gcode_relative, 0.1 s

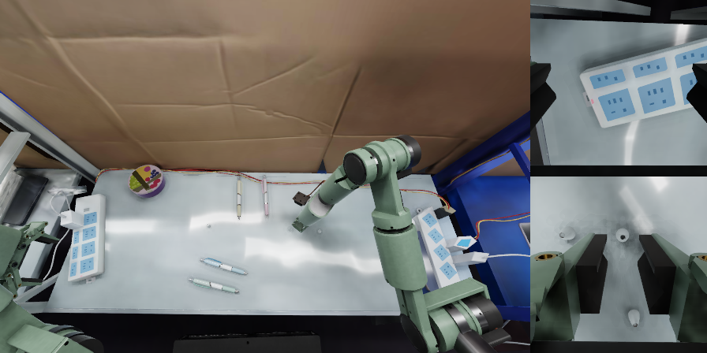R 525 -167 31, 7 9 -99, 76 -65 -1, 20. L 414 452 87, 1 0 -100, 100 1 1, 75. Camera 332 -40 654, 47 -3 -88, -2 -100 2

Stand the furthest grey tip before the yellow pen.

T1 G91 G1 X0.7 Y0.4 Z-0.2 A0.0 B0.0 C0.0 S22.4
